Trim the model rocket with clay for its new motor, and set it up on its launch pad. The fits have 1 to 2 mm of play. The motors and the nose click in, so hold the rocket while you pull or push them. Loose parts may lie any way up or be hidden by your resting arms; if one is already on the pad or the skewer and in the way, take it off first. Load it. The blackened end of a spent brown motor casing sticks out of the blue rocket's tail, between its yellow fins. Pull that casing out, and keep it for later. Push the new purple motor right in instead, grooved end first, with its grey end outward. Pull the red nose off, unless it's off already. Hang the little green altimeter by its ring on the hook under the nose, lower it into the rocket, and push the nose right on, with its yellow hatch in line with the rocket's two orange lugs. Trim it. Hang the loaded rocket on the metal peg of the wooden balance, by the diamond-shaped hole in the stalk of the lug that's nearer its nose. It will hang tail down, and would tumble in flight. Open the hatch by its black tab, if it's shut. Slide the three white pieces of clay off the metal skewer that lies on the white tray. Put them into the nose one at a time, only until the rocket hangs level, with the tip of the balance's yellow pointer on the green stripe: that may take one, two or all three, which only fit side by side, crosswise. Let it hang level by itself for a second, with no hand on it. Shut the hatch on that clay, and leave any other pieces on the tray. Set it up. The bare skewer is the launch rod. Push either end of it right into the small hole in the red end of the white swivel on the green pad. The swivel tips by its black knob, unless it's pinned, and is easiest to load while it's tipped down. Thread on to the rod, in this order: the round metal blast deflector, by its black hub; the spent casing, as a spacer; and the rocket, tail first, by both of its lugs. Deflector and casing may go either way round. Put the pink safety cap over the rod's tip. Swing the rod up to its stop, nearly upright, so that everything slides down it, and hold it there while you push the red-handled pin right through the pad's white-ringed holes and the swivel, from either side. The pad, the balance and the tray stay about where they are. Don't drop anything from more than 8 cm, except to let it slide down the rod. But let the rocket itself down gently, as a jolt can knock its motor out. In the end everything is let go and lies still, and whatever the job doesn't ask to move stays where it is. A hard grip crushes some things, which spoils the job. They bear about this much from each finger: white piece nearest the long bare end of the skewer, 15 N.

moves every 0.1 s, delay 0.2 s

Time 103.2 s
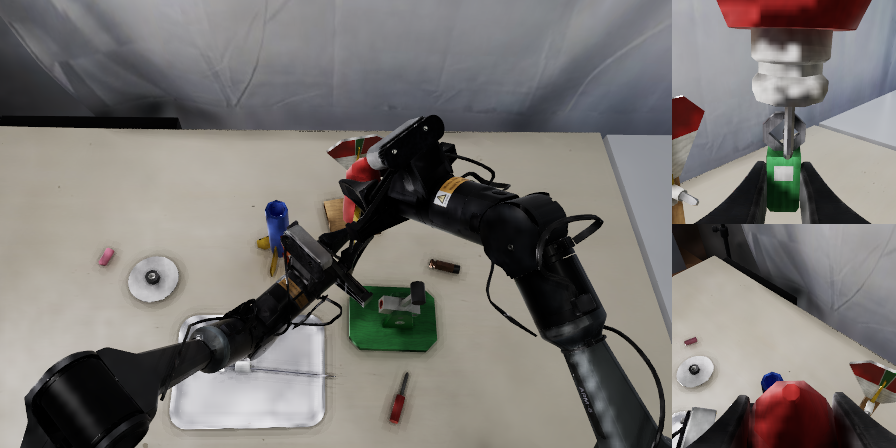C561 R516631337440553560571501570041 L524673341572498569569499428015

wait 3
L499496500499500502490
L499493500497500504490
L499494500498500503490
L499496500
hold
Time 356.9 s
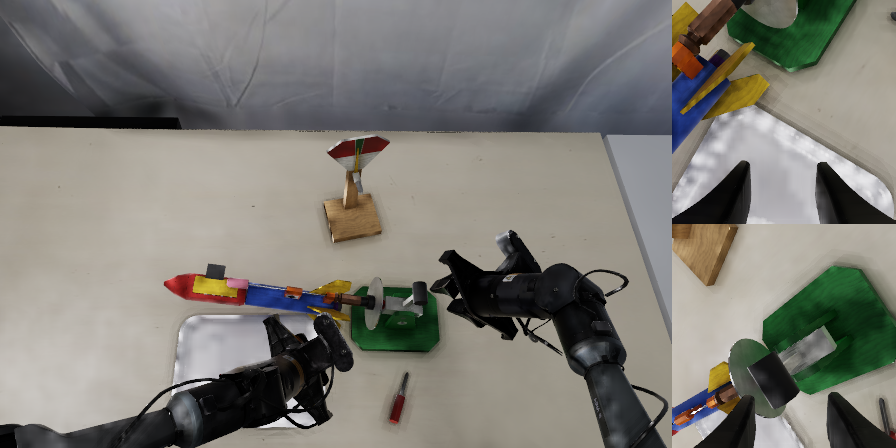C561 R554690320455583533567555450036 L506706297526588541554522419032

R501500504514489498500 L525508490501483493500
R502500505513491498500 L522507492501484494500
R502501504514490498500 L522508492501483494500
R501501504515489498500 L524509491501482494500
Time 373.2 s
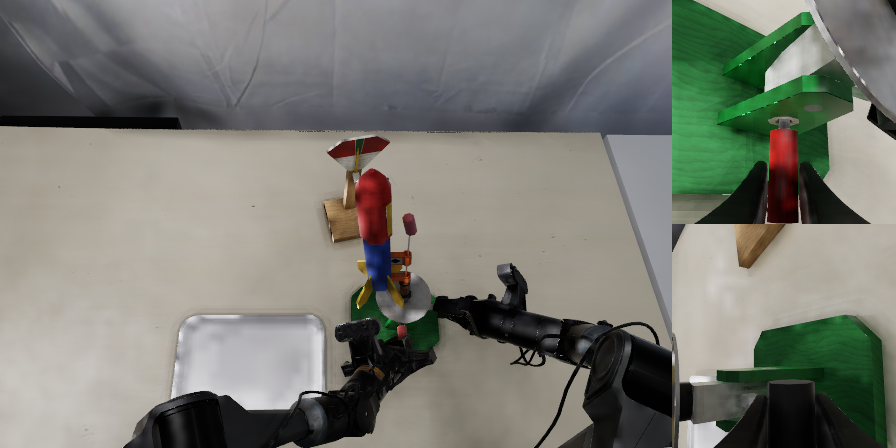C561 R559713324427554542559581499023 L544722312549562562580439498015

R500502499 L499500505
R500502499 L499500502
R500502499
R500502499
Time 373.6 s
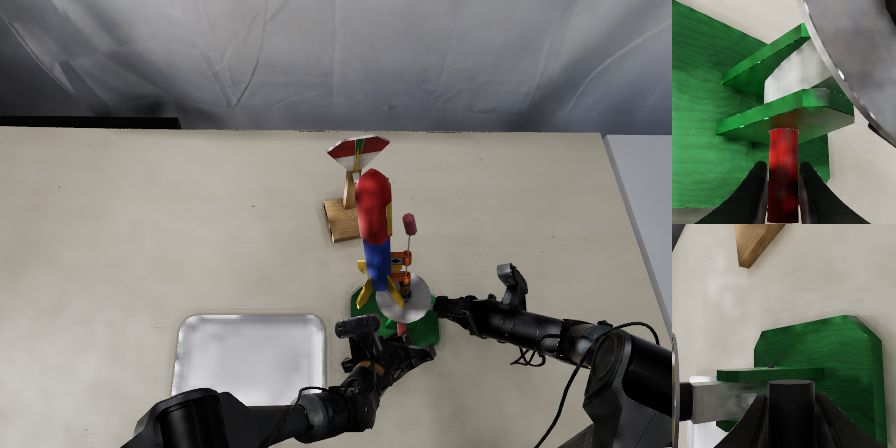C561 R559713324427554542559581499023 L544722313549562562580439498015

R500502499
R500502499
R500502499
R500502499
R500502499
R500502499
R500502499
R500502499
R500502499
R499501499 L500500500
R499500500 L501501499
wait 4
R499500499500500499514 L500501499500500500514
R499500500500500499512 L500501499500500500512
R499500500499500499509 L500501499500500500508
R499497500 L501501498
R500497500 L501501498
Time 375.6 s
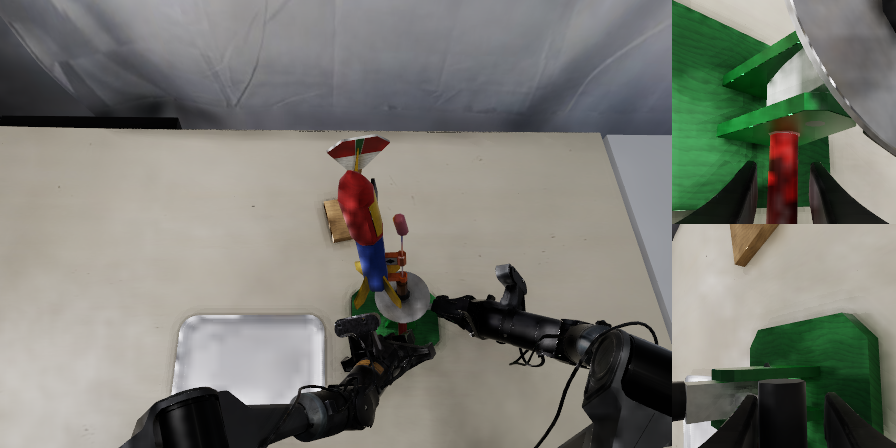C561 R559714324428555542559580498034 L544722313549562562579439499025

R500497500 L501501498
R507493497 L496495492
R515489493 L491490486
R525489491 L487484479
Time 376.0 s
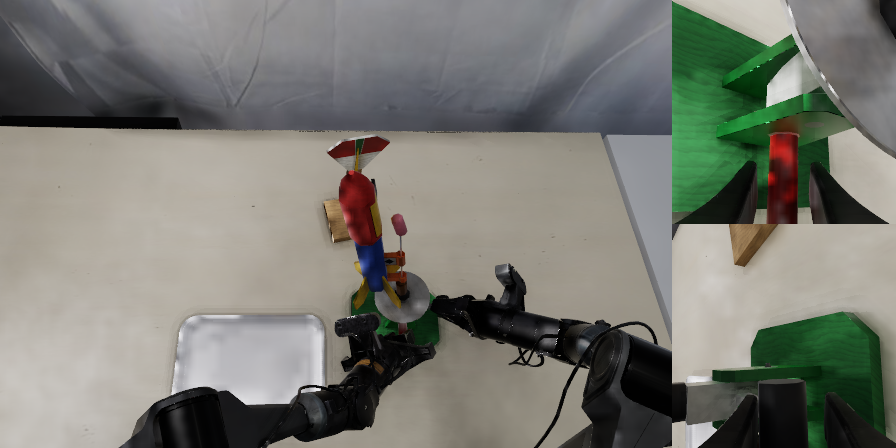C561 R559714324428555542559580497034 L544722313548562562579439498025

R529491493 L487481475
R528494495 L489482477
R523495497 L490486481
R518494498502498502500 L491489484
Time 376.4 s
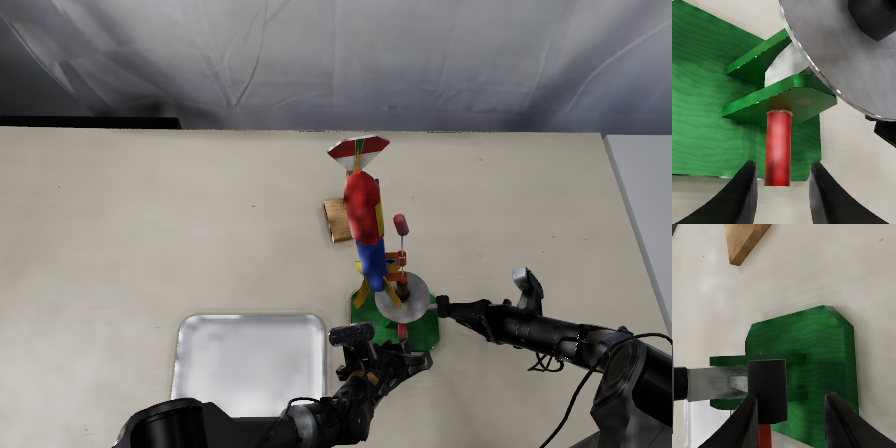C561 R567712321429557542561579496034 L541716307549561562579439498025

R515494499502498503500 L492491486
R512494499501499503500 L493493488
R510495499 L493494489
R509495499 L493495491
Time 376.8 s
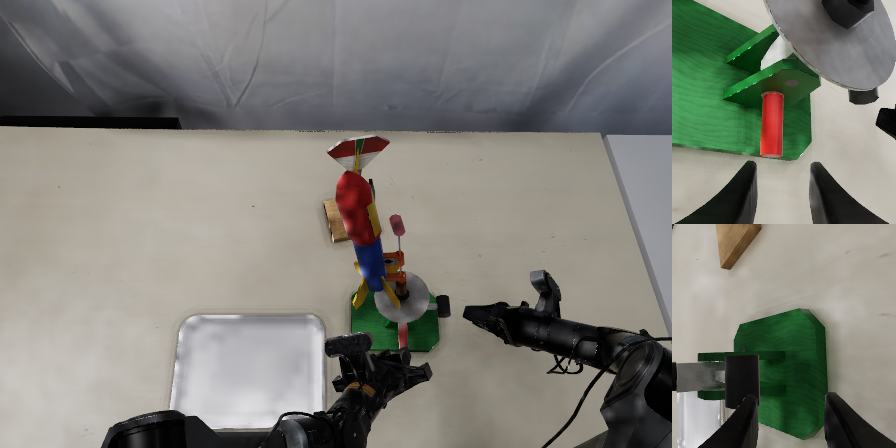C561 R573712320429556542561579497034 L540713303549561562579439498025

R509495500 L494495491
R509495500 L494494491
R507495500 L494495492
R504495500 L495497494
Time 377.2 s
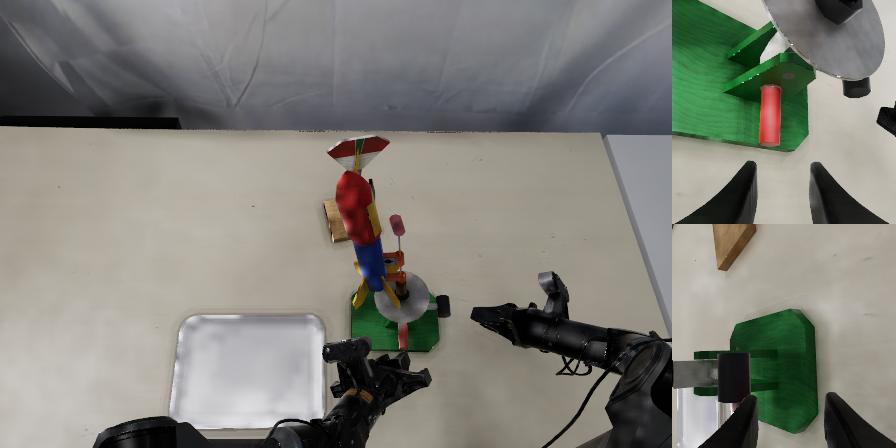C561 R576712320429556542561579497034 L539711300549561562579439498025

R501495501 L496499496
R500495501 L496500497
R500494501 L496500497
R501496501 L497500497
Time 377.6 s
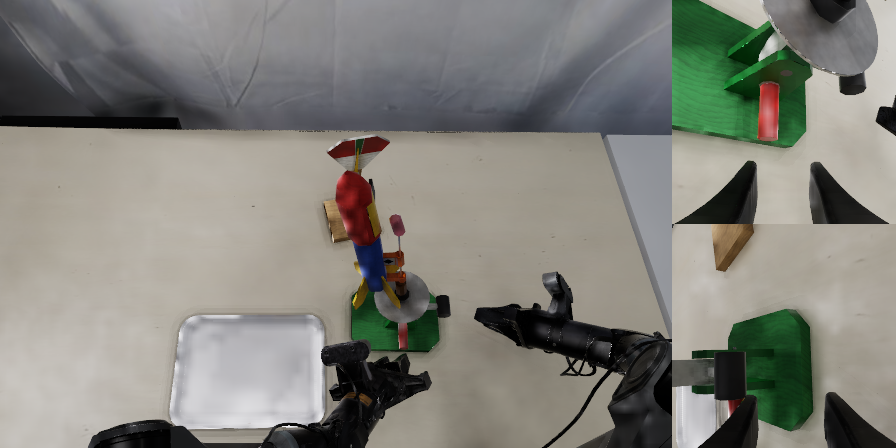C561 R577712320428556541561580497034 L539710300549561562579439498025

R500497501 L498500498
R500499500 L499500498
hold
hold
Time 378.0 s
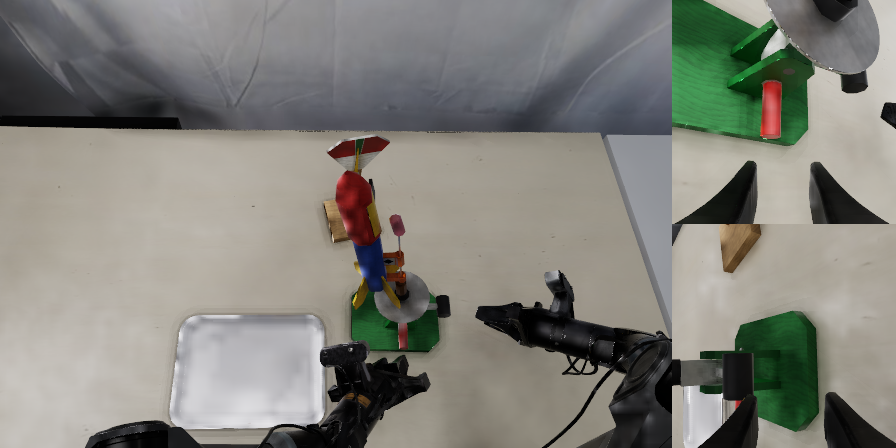C561 R577711320427554541559581498034 L538710299549562562579439498025

hold
hold
hold
hold
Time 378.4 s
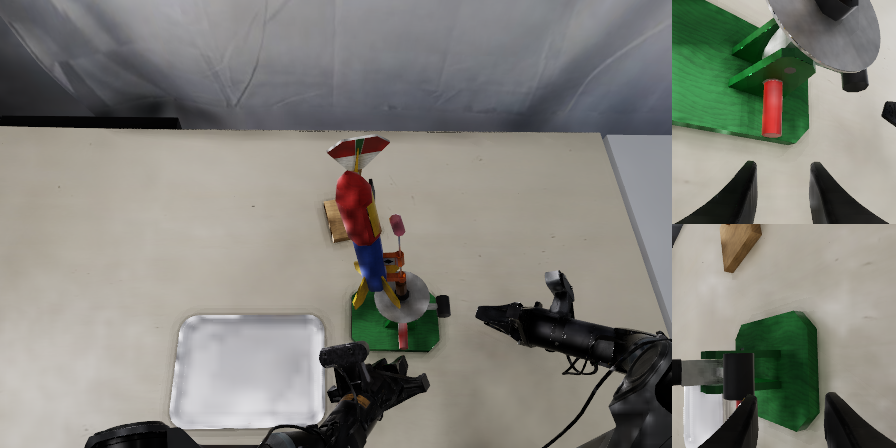C561 R577711320427554542559581498034 L538710299549562562579439498025

hold
hold
hold
hold
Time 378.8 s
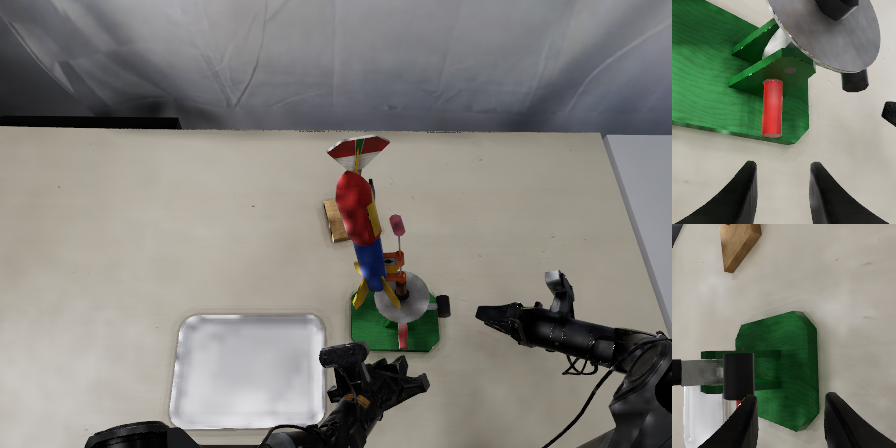C561 R577711320427554542559581498034 L538710299549562562579439498025

hold
hold
hold
hold
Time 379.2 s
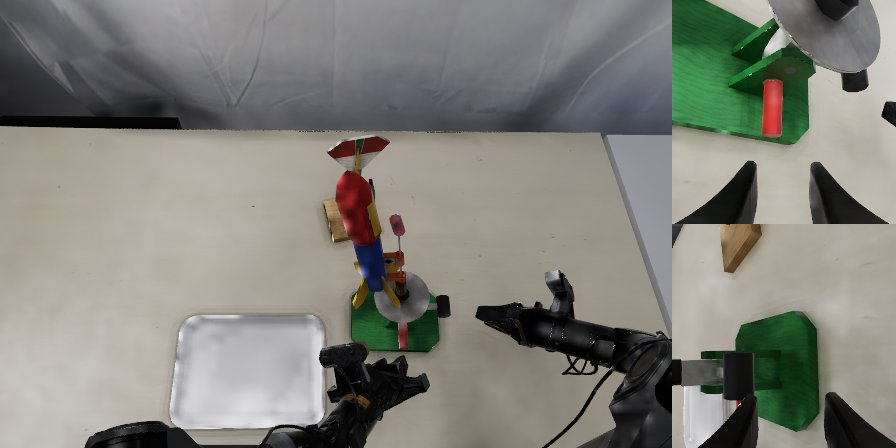C561 R577711320427554542559581498034 L538710299549562562579439498025

done
